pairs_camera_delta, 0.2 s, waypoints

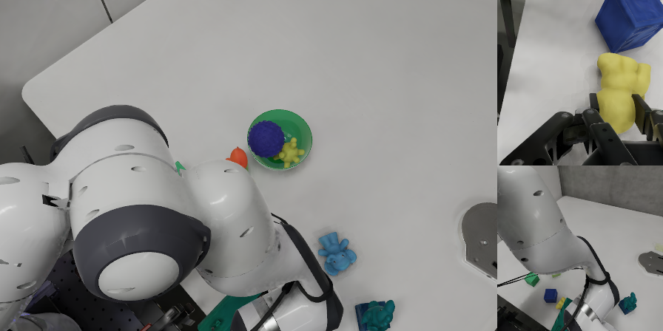R -22 250 1033, -30 -32 90, 69 -72 -2, 37. Camera 1082, 0 -35 -94

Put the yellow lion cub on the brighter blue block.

position x=-1 y=-4 z=-10 rotation rx=+0.2 ry=-0.4 rz=+0.2 grip=-37
